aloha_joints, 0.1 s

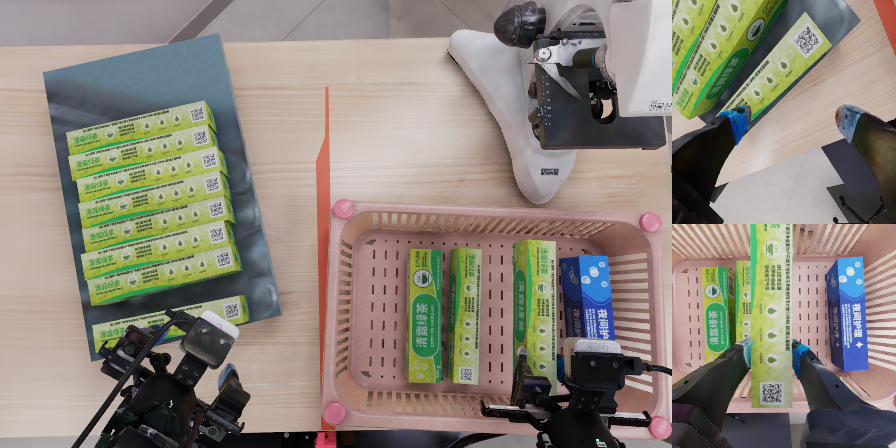R joints -35 25 17 120 29 -5 -53, 204 -252 148, 55 -5 -84, -9 -100 0, 26. L joints -28 -57 69 120 -38 29 65, 221 151 136, 35 0 -94, -55 -81 -21, 79. Camera 292 -18 714, 13 -1 -99, -3 -100 0
[-0.488, -1.002, 1.197, 2.097, -0.669, 0.511, 1.131, 0.85, -0.619, 0.428, 0.289, 2.097, 0.507, -0.091, -0.927, 0.28]

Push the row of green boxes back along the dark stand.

[-0.376, -1.032, 1.183, 2.142, -0.651, 0.696, 1.017, 0.87, -0.619, 0.428, 0.289, 2.098, 0.507, -0.092, -0.927, 0.00]
